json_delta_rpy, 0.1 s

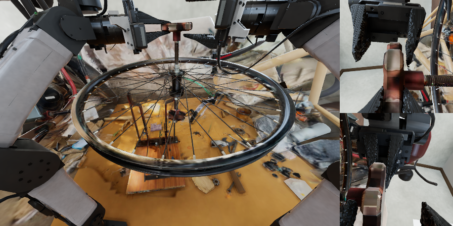R 257 -15 609, 11 99 7, -19 -5 98, 62. L 266 44 598, 22 -98 2, 14 2 -99, 16. Camera -85 6 556, 85 9 -52, 8 -100 -4

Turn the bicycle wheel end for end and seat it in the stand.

{"right": {"rotation": {"roll": 0.0, "pitch": 0.1, "yaw": 0.2}, "grip": 0.65}, "left": {"rotation": {"roll": 0.0, "pitch": 0.2, "yaw": 0.0}, "grip": 0.00}}
